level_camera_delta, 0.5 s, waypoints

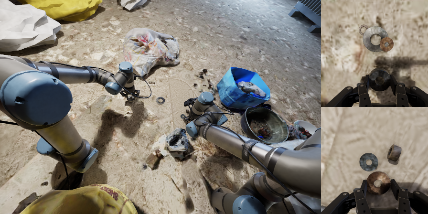R 302 841 361, 0 100 0, 88 0 47, 57. L -144 819 518, 0 100 0, 100 0 5, 49. Camera 850, 9 87 48, 99 -10 0

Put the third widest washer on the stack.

R500500500500500500488 L500508501500500500490
